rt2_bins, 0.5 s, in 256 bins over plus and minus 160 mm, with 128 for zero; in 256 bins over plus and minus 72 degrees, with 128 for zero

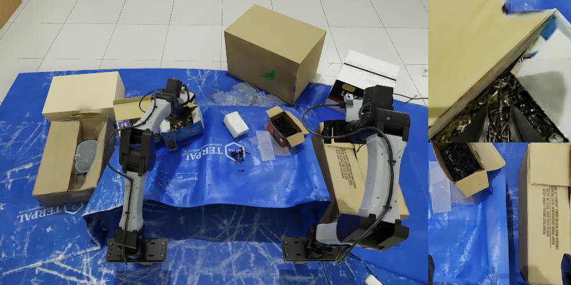R 282 -360 304, 48 -1 -88, -3 -100 -1, 98. L 555 163 64, 42 -23 -88, -47 -88 0, 17. Camera -185 32 988, 54 0 -84, 0 -100 -1

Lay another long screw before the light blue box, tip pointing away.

0 128 128 128 128 128 128 0 127 128 117 128 130 128 209
